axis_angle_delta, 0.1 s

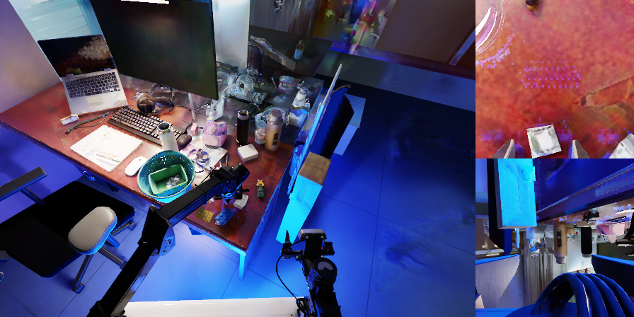R 238 -301 88, 96 1 -27, 0 100 4, 88. L 442 -51 17, 39 2 -92, 2 -100 -1, 37. Camera -58 -69 839, 65 -3 -76, -3 -100 1

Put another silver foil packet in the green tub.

right gripper: 8.8
left position: 0.2 0.0 -0.7; rotation: 0.18 0.42 -0.89 0.5; gripper: 3.7
